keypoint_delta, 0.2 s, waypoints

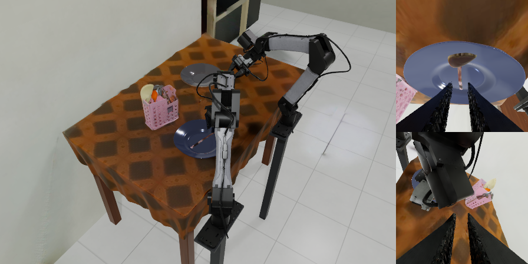R 125 764 1163, -76 46 -46, -65 -52 55, 23. L 55 923 1009, -28 95 -14, 61 6 -79, 30. Camera 983, 0 68 73, 100 0 0

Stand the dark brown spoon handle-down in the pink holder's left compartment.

R500500500503502498497498502 L500500498502499491497500498
